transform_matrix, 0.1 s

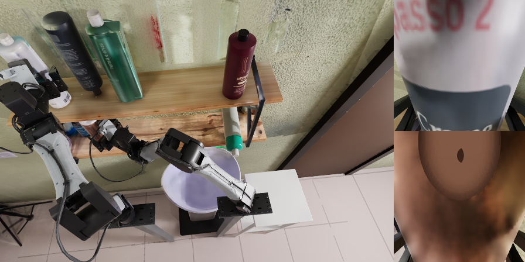R 335 347 123, 55 83 -1, 84 -55 1, 93. L 368 417 415, 96 27 -2, 27 -96 1, 98. Camera -159 -43 884, 51 -3 -86, -9 -100 -2
right matrix: -0.005 0.835 0.550 0.335 0.019 -0.550 0.835 0.347 1.000 0.015 -0.013 0.123; gripper: 0.093
left matrix: 0.019 0.275 0.961 0.368 0.018 -0.961 0.274 0.417 1.000 0.012 -0.023 0.415; gripper: 0.098

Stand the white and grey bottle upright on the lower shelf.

right matrix: 0.032 0.841 0.541 0.328 0.096 -0.541 0.835 0.341 0.995 0.026 -0.098 0.088; gripper: 0.094
left gripper: 0.094
